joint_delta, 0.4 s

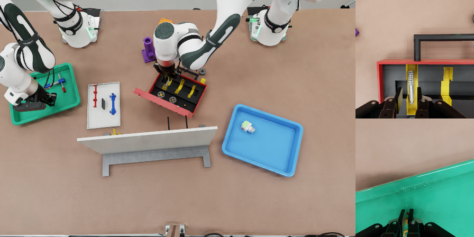R joints -17 10 5 -152 1 162 -18, 409 -606 25, 0 0 -100, 10 -99 0, 10. L joints -36 34 -28 -111 19 139 132, 284 -27 54, -4 -1 -100, 44 90 -3, 27. Camera 850 35 1043, -33 -1 -94, 0 100 -1

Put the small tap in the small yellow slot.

R500500500500500500500490 L486498514497521506477500
